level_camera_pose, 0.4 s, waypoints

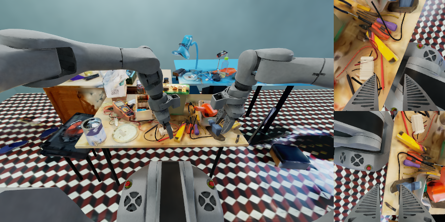R 267 448 491, -3 98 17, -16 -17 97, 52. L 10 512 518, 20 97 9, 41 0 -91, 69. Base. Camera 596, 0 58 81, 100 -1 0
R567612373497598517484483597052 L502628380520597509541500409069 B500500500

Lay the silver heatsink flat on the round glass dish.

R567612373497598517484483597053 B520504500
